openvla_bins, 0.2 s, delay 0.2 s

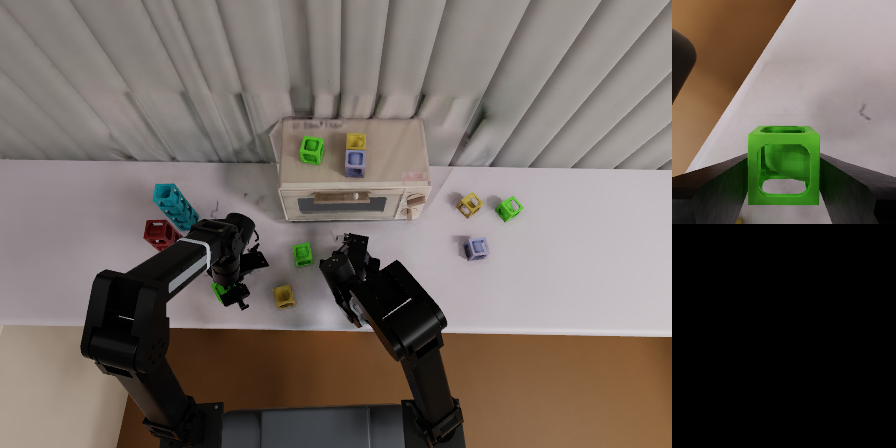R 55 76 990, 15 -47 87, -98 -18 7, 45. L -262 156 900, -22 52 82, -54 -77 34, 44. Camera 960, 0 -41 -91

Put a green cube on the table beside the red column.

128 127 127 130 128 128 192 122 118 136 128 134 141 76
